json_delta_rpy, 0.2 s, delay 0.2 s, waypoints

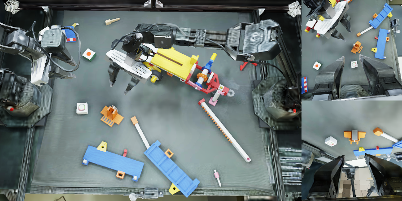R 11 110 127, -40 33 -86, -53 -85 -8, 43. L -1 228 278, -1 -64 -77, -100 0 1, 32. Camera -362 5 993, 35 0 -93, 1 -100 0

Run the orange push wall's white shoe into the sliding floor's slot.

{"right": {"position": {"x": -26.2, "y": 15.7, "z": -32.0}, "rotation": {"roll": -4.1, "pitch": 1.5, "yaw": -1.3}, "grip": 0.73}, "left": {"position": {"x": 0.0, "y": -4.0, "z": -12.0}, "rotation": {"roll": 2.3, "pitch": -0.1, "yaw": 0.4}}}
